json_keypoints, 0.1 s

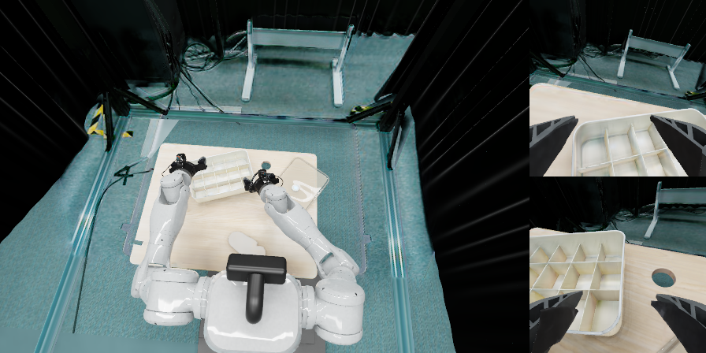R 521 53 110, 69 39 -61, 39 -91 -15, 79. L 557 326 171, 81 1 -58, 12 -98 16, 79. Camera -27 -16 1273, 43 2 -90, 8 -100 1
{"right": {"points": [439.1, 6.3, 183.3, 502.3, 98.1, 116.8, 540.4, 8.2, 102.2]}, "left": {"points": [459.7, 324.9, 240.2, 563.4, 277.3, 178.5, 551.4, 374.1, 162.6]}}

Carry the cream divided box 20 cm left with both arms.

{"right": {"points": [439.0, 6.4, 183.3, 502.1, 98.2, 116.8, 540.3, 8.3, 102.2]}, "left": {"points": [458.9, 334.1, 223.5, 560.1, 294.8, 152.5, 539.2, 390.4, 138.6]}}
